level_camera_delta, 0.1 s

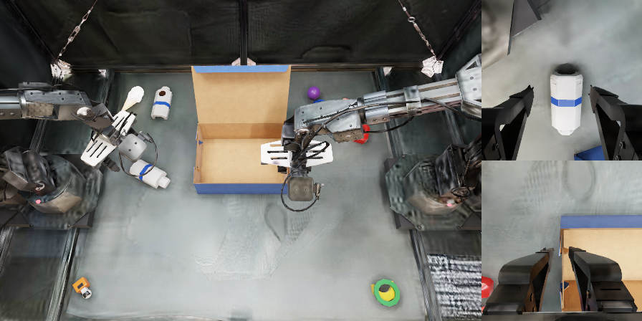R 104 721 322, 1 100 0, -100 1 2, 16. L -314 754 374, 9 99 -6, 49 1 87, 61. Camera 828, -2 90 43, 100 2 0

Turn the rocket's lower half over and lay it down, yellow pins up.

R499499497499499503501 L506503497500501500501
